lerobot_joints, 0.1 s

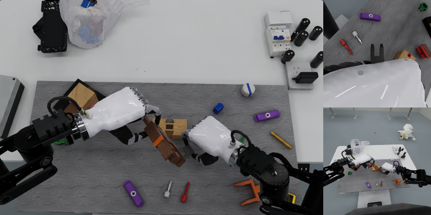R joints 47 -42 14 105 -102 6 -18, 358 -66 138, -18 58 -79, 80 55 22, 26, tips -56 113 185, -63 165 204, -63 120 151, -83 124 141, -103 129 132. L joints -48 39 -26 -97 95 0 -10, 373 30 271, -26 -71 -66, 66 -63 41, 25, tips 36 114 188, 39 176 198, 43 127 147, 64 131 139, 85 135 132. Camera 150 3 977, 36 1 -93, 2 -100 0
{"right_j1.pos": 47.1, "right_j2.pos": -42.0, "right_j3.pos": 13.7, "right_j4.pos": 105.5, "right_j5.pos": -102.4, "right_j6.pos": 5.7, "right_j7.pos": -18.2, "right_grip.pos": 29, "right_thumb_x.pos": -55.7, "right_thumb_y.pos": 113.5, "right_thumb_z.pos": 184.9, "right_index_x.pos": -62.9, "right_index_y.pos": 165.0, "right_index_z.pos": 203.5, "right_middle_x.pos": -63.1, "right_middle_y.pos": 119.8, "right_middle_z.pos": 150.6, "right_ring_x.pos": -83.2, "right_ring_y.pos": 124.3, "right_ring_z.pos": 140.7, "right_little_x.pos": -103.4, "right_little_y.pos": 129.4, "right_little_z.pos": 131.8, "left_j1.pos": -48.5, "left_j2.pos": 39.2, "left_j3.pos": -26.3, "left_j4.pos": -96.9, "left_j5.pos": 95.0, "left_j6.pos": -0.4, "left_j7.pos": -10.5, "left_grip.pos": 27, "left_thumb_x.pos": 35.9, "left_thumb_y.pos": 114.2, "left_thumb_z.pos": 187.7, "left_index_x.pos": 38.7, "left_index_y.pos": 176.2, "left_index_z.pos": 198.3, "left_middle_x.pos": 43.0, "left_middle_y.pos": 126.7, "left_middle_z.pos": 146.7, "left_ring_x.pos": 64.4, "left_ring_y.pos": 131.4, "left_ring_z.pos": 139.5, "left_little_x.pos": 85.5, "left_little_y.pos": 135.1, "left_little_z.pos": 132.4}

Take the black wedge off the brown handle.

{"right_j1.pos": 47.4, "right_j2.pos": -38.1, "right_j3.pos": 13.1, "right_j4.pos": 102.2, "right_j5.pos": -99.5, "right_j6.pos": 8.8, "right_j7.pos": -20.3, "right_grip.pos": 0, "right_thumb_x.pos": -55.7, "right_thumb_y.pos": 113.4, "right_thumb_z.pos": 185.0, "right_index_x.pos": -62.9, "right_index_y.pos": 165.0, "right_index_z.pos": 203.5, "right_middle_x.pos": -63.1, "right_middle_y.pos": 119.8, "right_middle_z.pos": 150.6, "right_ring_x.pos": -83.2, "right_ring_y.pos": 124.3, "right_ring_z.pos": 140.7, "right_little_x.pos": -103.4, "right_little_y.pos": 129.4, "right_little_z.pos": 131.8, "left_j1.pos": -48.5, "left_j2.pos": 39.2, "left_j3.pos": -26.3, "left_j4.pos": -96.9, "left_j5.pos": 95.0, "left_j6.pos": -0.4, "left_j7.pos": -10.5, "left_grip.pos": 0, "left_thumb_x.pos": 35.9, "left_thumb_y.pos": 114.0, "left_thumb_z.pos": 187.8, "left_index_x.pos": 38.7, "left_index_y.pos": 175.8, "left_index_z.pos": 198.3, "left_middle_x.pos": 43.0, "left_middle_y.pos": 126.7, "left_middle_z.pos": 146.6, "left_ring_x.pos": 64.4, "left_ring_y.pos": 131.4, "left_ring_z.pos": 139.5, "left_little_x.pos": 85.5, "left_little_y.pos": 135.1, "left_little_z.pos": 132.4}
